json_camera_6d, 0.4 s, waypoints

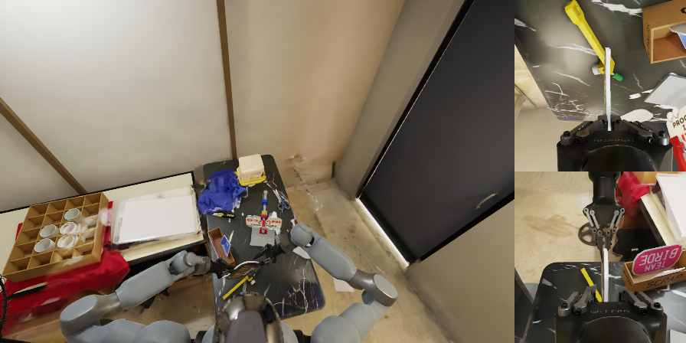R -8 447 1132, -70 57 42, -21 -74 64, 30. L -108 496 1157, 68 36 63, -21 -73 65, 6. Camera 1398, 1 -66 -75
{"right": {"position": [-0.008, 0.447, 1.132], "rotation": [-0.681, -0.360, -0.638, -0.212, -0.736, 0.642], "gripper": 0.030}, "left": {"position": [-0.108, 0.496, 1.157], "rotation": [-0.699, 0.579, 0.420, -0.215, -0.730, 0.649], "gripper": 0.006}}

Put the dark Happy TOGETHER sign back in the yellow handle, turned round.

{"right": {"position": [-0.022, 0.459, 1.140], "rotation": [-0.682, -0.362, -0.636, -0.211, -0.735, 0.644], "gripper": 0.030}, "left": {"position": [-0.108, 0.496, 1.157], "rotation": [-0.699, 0.579, 0.420, -0.215, -0.730, 0.649], "gripper": 0.000}}
